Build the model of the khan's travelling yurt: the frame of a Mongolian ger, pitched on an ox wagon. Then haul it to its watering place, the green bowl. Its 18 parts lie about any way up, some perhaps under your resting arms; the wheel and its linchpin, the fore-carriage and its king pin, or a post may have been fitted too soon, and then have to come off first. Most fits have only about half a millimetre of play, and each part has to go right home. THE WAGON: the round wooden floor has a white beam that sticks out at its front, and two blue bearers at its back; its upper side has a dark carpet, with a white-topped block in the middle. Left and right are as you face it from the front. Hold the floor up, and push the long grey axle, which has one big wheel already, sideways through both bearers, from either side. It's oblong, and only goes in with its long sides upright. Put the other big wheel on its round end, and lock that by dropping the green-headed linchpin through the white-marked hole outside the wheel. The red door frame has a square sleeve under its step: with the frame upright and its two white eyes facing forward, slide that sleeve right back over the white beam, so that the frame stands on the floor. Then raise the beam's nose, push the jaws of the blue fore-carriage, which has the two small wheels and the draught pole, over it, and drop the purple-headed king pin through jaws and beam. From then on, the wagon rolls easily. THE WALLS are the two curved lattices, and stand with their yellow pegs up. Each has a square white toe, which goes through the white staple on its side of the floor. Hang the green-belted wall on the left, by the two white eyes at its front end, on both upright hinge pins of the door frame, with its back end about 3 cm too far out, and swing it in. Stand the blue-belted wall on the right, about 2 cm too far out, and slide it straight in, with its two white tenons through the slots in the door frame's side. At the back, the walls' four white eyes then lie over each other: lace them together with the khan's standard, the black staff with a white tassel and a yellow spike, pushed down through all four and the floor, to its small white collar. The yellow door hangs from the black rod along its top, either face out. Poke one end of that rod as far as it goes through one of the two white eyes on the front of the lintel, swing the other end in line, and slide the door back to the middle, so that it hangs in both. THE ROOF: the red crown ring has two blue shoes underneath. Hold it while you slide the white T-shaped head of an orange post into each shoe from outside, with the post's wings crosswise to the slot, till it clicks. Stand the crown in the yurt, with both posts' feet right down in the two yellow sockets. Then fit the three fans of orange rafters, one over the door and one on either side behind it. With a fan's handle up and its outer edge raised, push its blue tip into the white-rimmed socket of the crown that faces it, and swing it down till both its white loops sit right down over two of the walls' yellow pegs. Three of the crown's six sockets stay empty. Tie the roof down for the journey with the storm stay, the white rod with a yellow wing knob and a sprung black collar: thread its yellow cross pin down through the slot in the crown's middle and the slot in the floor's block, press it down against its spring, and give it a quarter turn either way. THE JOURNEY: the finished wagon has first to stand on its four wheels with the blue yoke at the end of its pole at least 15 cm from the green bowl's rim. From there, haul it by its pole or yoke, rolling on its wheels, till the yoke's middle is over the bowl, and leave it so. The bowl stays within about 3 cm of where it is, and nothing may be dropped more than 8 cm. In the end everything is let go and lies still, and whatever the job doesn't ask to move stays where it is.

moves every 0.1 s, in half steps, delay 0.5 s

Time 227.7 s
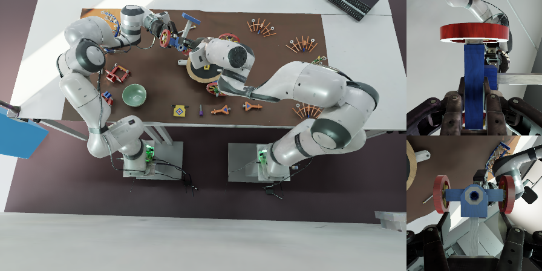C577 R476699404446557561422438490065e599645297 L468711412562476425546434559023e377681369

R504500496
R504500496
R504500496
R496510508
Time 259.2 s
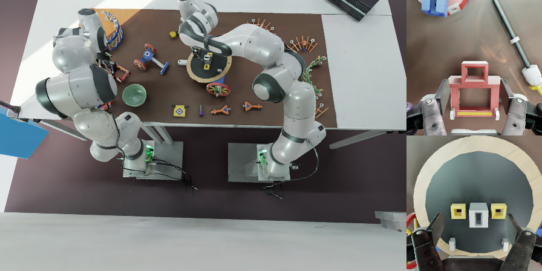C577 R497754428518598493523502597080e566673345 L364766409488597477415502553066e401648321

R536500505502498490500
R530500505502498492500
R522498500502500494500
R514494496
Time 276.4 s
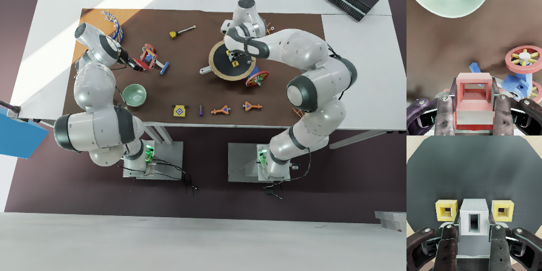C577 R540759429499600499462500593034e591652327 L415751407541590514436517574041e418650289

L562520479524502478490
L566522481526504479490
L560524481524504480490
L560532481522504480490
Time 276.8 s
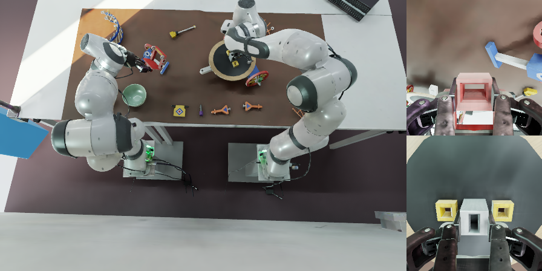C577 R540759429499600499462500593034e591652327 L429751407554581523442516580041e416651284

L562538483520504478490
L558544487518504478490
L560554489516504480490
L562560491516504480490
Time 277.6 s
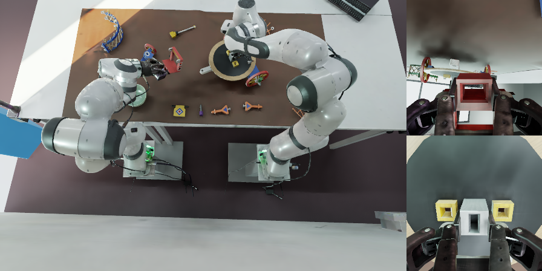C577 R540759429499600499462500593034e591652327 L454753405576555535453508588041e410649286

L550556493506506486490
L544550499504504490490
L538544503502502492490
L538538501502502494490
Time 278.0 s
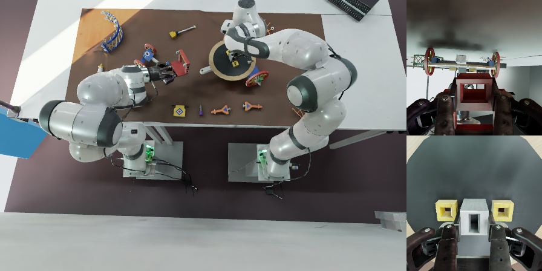C577 R540759429499600499462500593034e591652327 L466759404583541537458503591041e408647297

L534536497500502496490
L528536495498502496490
L522534492
L518534490496502498490
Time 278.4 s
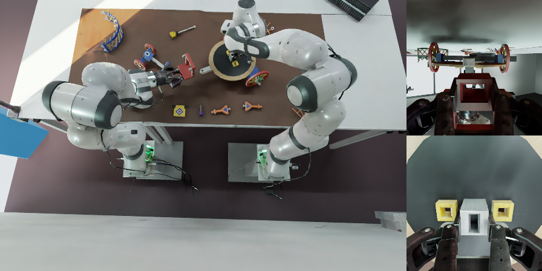C577 R540759429499600499462500593034e591652327 L474764404587531537461500592041e407647310

L516532490498502500490
L518532490498502500490
L516532490
L510530488
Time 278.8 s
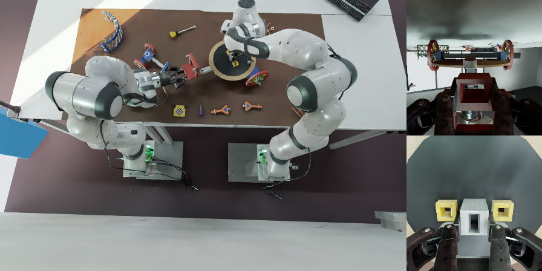C577 R541759429499600499462500593034e591652327 L479765405589527537462499592041e407648318

L506528488
L500526488
L500524488
L498524486
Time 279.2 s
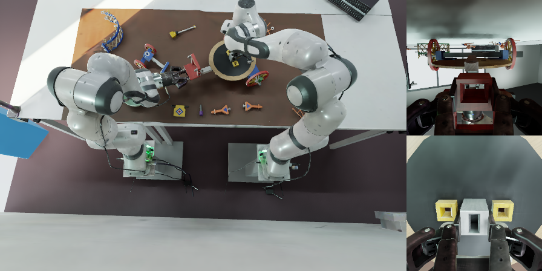C577 R541759429499600499462500593034e591652327 L481766406590525537462498593041e407648321

L498524486
L498524488
L496520490
L494514494
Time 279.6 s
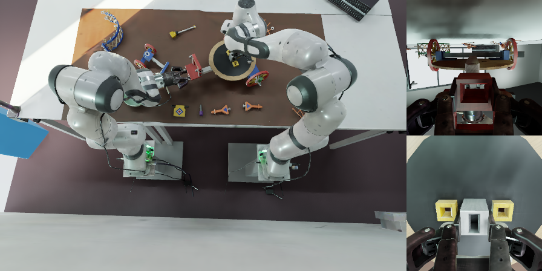C577 R541759429500600499463500593034e591652327 L482767406590525537463498593041e407648323

L492506498
L494500500
L496498498
L498496498
L498496498
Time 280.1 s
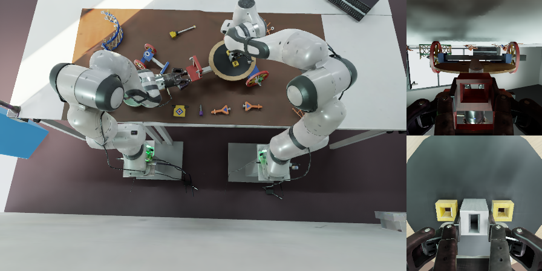C577 R541759429500600499463500593034e591652327 L483770404590526536463500593041e407649324

L498496498
L498496498
L498496498
L498496498
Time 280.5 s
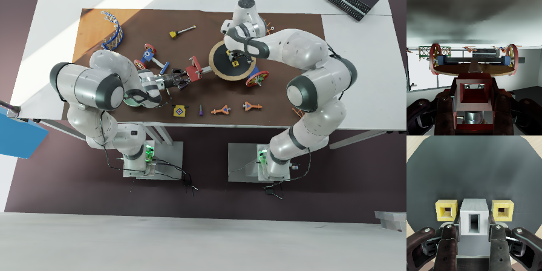C577 R541759429500600499463500593034e591652327 L482770404589527536463500593041e407649325

L498496498
L498496498
L512498506504502498490
L524498512504504496490
L528500515504504496490
L534500521504502494490
L536502525502502494490
L536508525
L534512525
L534514525
L536516523
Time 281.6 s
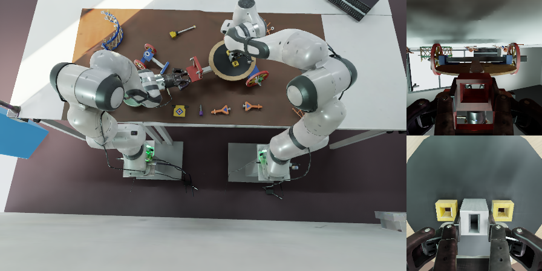C577 R541759429500600499463500593034e591652327 L484769404590526536464498593041e408649325

L536516523
L532516521
L526516519
L520516516
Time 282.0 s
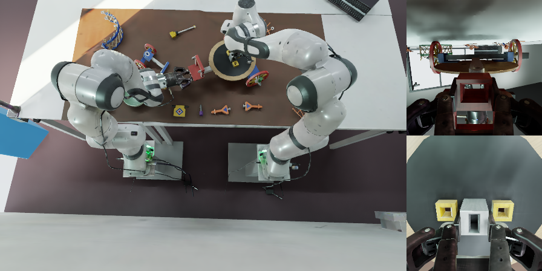C577 R541759429500600499463500593034e591652327 L487768406590524535464497593041e408649326

L518516516
L516516516
L514514514
L510512510
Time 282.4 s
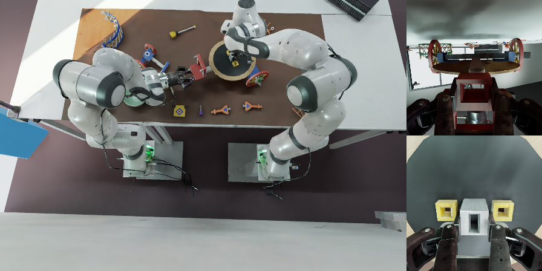C577 R541759429500600499463500593034e591652327 L489768407590524535464497593041e408650328

L504510506
L498504504
L496498502
L494494500
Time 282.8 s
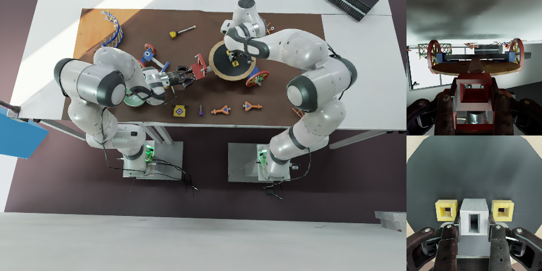C577 R541759429500600499463500593034e591652327 L490769408591524535465498593041e408650330

L494494498
L496494498
L496494496
L498494496
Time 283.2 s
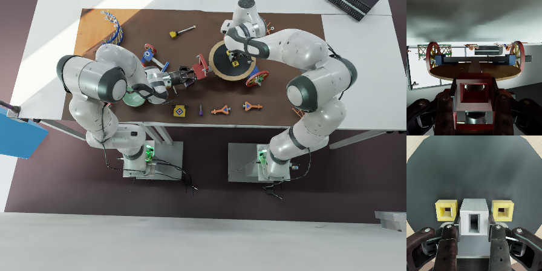C577 R541759429500600499463500593034e591652327 L491771409591524535464499593041e408652333

L498494496
L498494496
L498494496
L498496496
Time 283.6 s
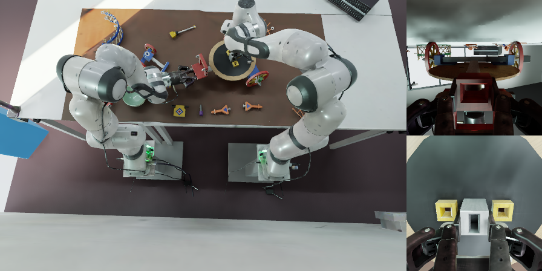C577 R541759429500600499463500593034e591652327 L491771409591524535464499593041e408652333

L498496494
L496500494
L496502494
L496502494
L498500496
hold
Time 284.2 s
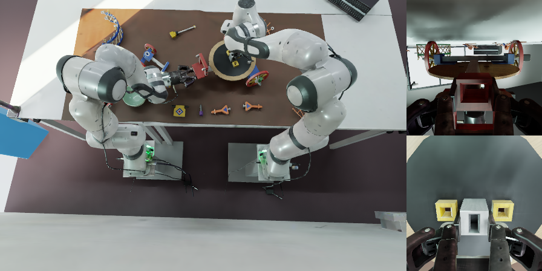C577 R541759429500600499463500593034e591652327 L491770409591523535464498593041e408651333

hold
hold
hold
hold
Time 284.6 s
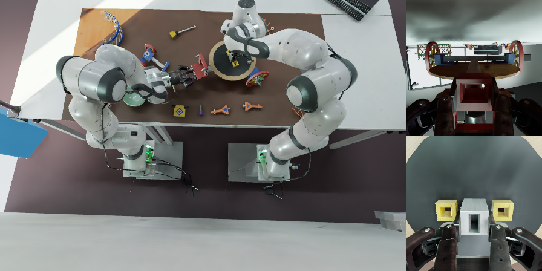C577 R541759429500600499463500593034e591652327 L491771409591524535464498593041e408651332

hold
L500498498
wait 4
L504500500
L506500500
L508500500
L510500502
L514500504
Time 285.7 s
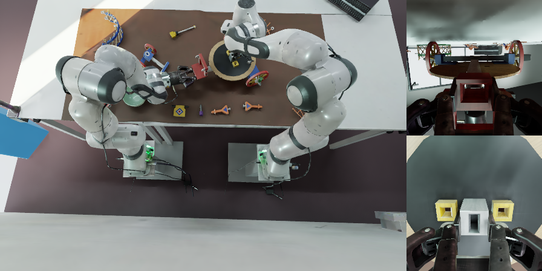C577 R541759429500600499463500593034e591652327 L491770409591524535464498593041e408651332

L516500504
L520500508
L522500510
L524500512
L526500517
L524502516
L520504516
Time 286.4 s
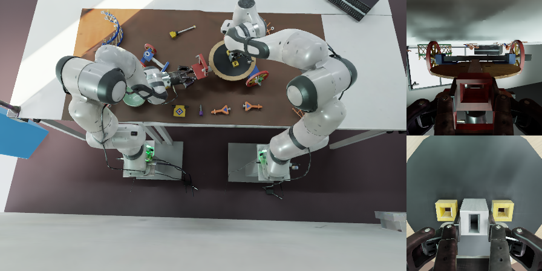C577 R541759429500600499463500593034e591652327 L491770408591524535465498594041e408651332

L518506516
L516506516
L516506516
L516506516
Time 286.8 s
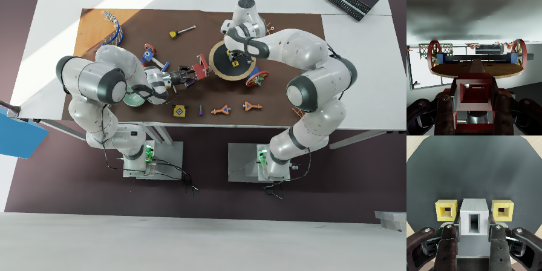C577 R541759429500600499463500593034e591652327 L493769408591523534465498594041e409651331

L516506512
L514506510
L510506508
L506506506
L502504504
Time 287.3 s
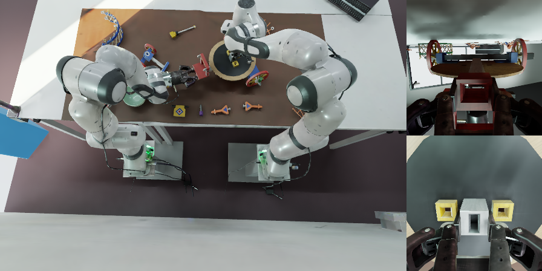C577 R541759429500600500463500593034e591652327 L493769409591524535465498594041e409651332

L498504500
L496502498
L494502498
L494500498
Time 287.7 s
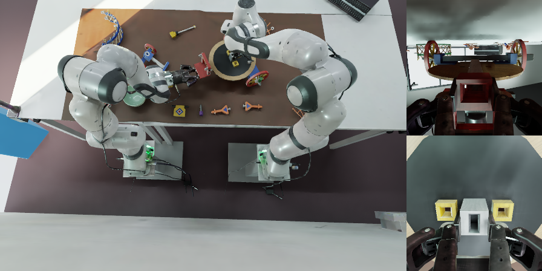C577 R541759429500600500462500593034e591652327 L495770410591524535464499593041e409652333

L494500498
L494500498
L494500498
L494500498
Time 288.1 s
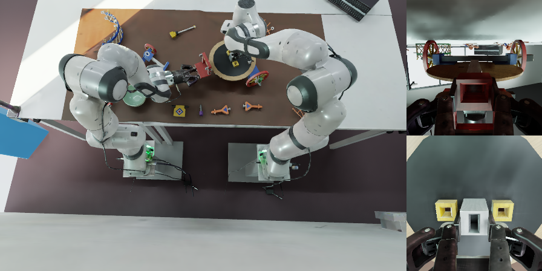C577 R541759429500600499463500593034e591652327 L495770410591524535464499593041e409652334

L494500498
L502500500
L508500502
L516500506
L522498508
L530498511
L536498513
L540498515
L542500517
L542500517
L542500517
L542500517
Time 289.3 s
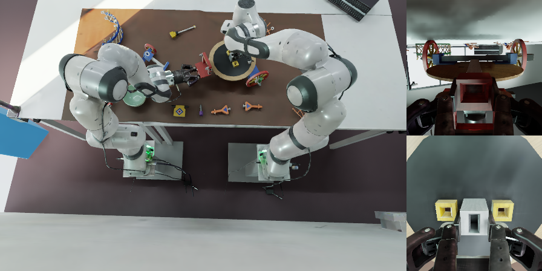C577 R541759429500600500463500593034e591652327 L497770411591524535464499593041e410652334

L540500515
L532502513
L532502513
L532502513
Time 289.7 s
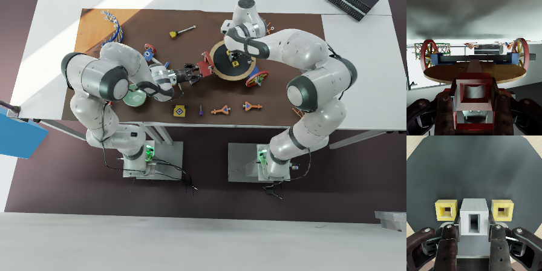C577 R541759429500600500463500593034e591652327 L500769412591523535464499593041e410653336

L534502513
L534502513
L530502511
L524502508
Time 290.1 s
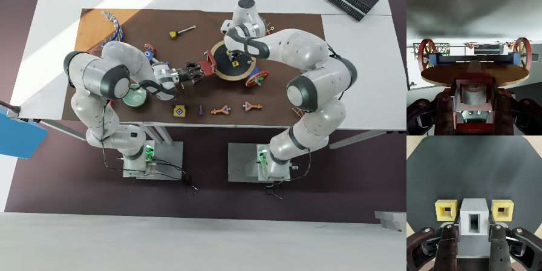C577 R541759429500600500463500593034e591652327 L503769413591523535465499593041e411654337

L520502506
L516502506
L514500504
L510500504
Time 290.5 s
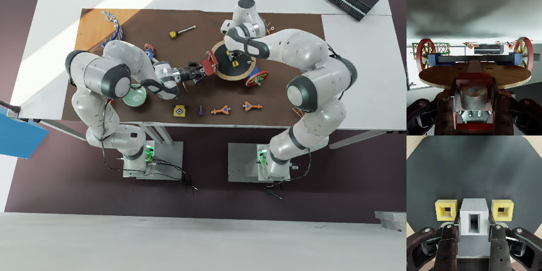C577 R541759429500600500463500593034e591652327 L505769414591523535465499593041e412654338

L506500502
L504500500
hold
hold
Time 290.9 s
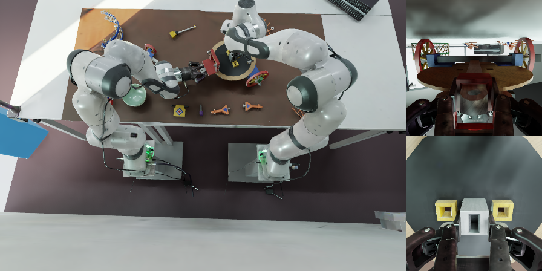C577 R541759429500600500463500593034e591652327 L507770415591524535464499593041e412655339

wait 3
L502498500500500498514
hold
L502498500500502498512
L500498500500502500507
L494500500
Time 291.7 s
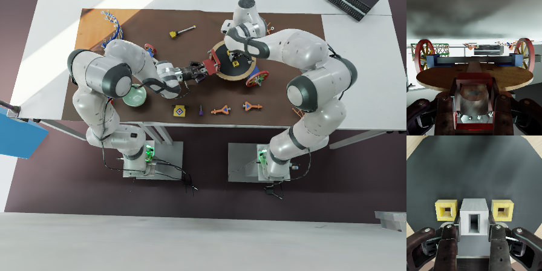C577 R541759429500600500463500593034e591652327 L507770415591524535464499593041e412655340

L492500498
L474496491
L458492485
L452490483
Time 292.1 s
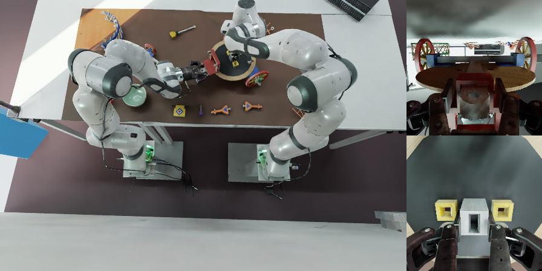C577 R540759429500600500462500593034e591652327 L508770415591523535464499593053e412655340

L446486475
L447482469
L447480467
L449480467
L453480469
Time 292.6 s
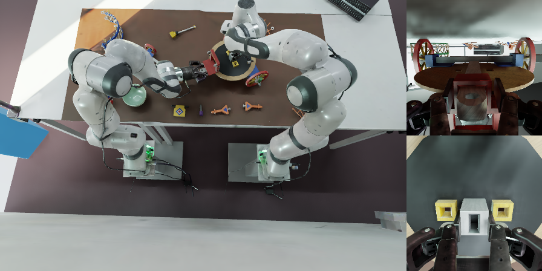C577 R540759429500600500462500593034e591652327 L507770416590524535464499593053e412655340

L455482469
L457482469
L459482469
L465484471
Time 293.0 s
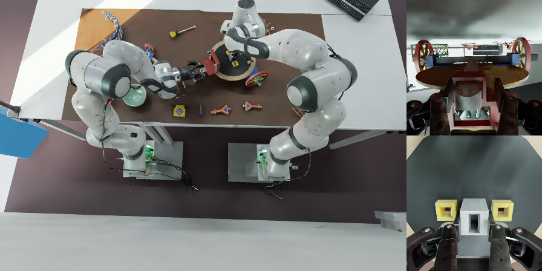C577 R540759429499600500462500593034e591652327 L503769415590524536464497593053e411654337

L471484473
L474486475496502496500
L476486476496502496500
L476488478496502496500
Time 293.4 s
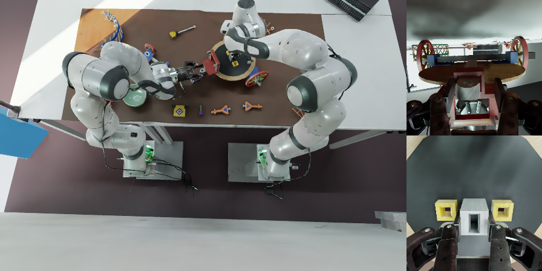C577 R540759429499600500462500593034e591652327 L500769414590524536464496593053e410653335

L476488478
L478488482
L484490486
L492492492
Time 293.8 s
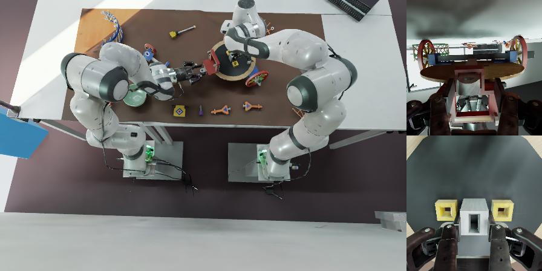C577 R540759429499600500462500593034e591652327 L499768413590524536464496593053e410652334

L500496496
hold
L504502502
L506504502
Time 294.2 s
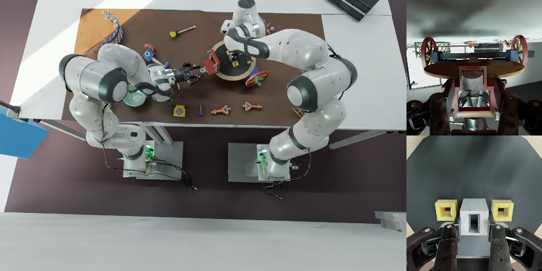C577 R541759429499600500463500593034e591652327 L496767411591523535465498593053e410651332

L506504502
L506504504
L504504504
L504504504
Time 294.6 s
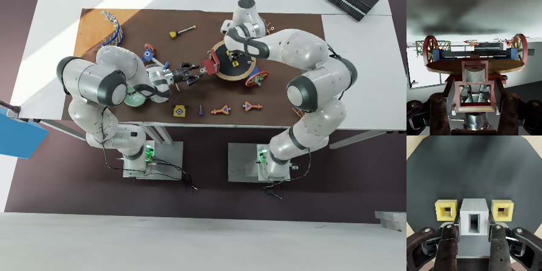C577 R541759429499600500463500593034e591652327 L496766410591523534465498594053e409650330

L504504504
L504504504
L486502510500504516500
L468500515501510530500
L447496525501510544509
L435484533503510550509
L429476533507510552513
L427472529507510552505
L427474529509510552509
L427476527509508552500
L427478529509508552509
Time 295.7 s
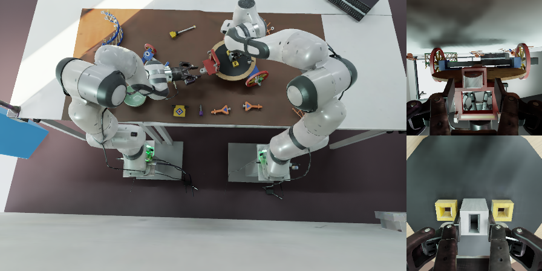C577 R541759429499600500463500593034e591652327 L490768412587541526475493596062e409649326

L429478529507508550500
L431478529507510550509
L431476529509510548500
L431476529509510548509
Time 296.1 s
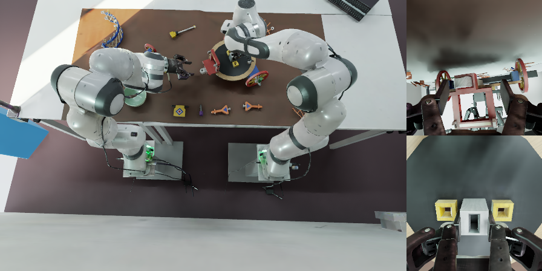C577 R541759429499600500463500593034e591652327 L481767415577561521485486598071e409648320

L433476529509510548500
L435474527509510548507
L437472529511512548500
L437472527509512548500
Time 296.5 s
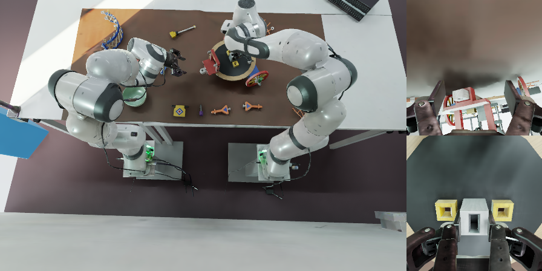C577 R541759429500600500463500593034e591652327 L470766418556581516499482598081e409647315

L437472525507514546500
L440472523505514546500
L440472523505514546500
L440472521505514548500
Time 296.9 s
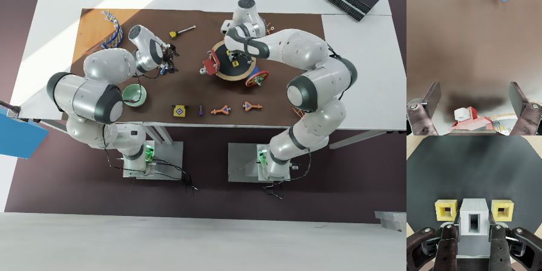C577 R541759429500600500463500593034e591652327 L461765422537592515509480598088e409647314

L442472521505514548500
L444472523505514548500
L445474525503514548500
L447476527503514548500
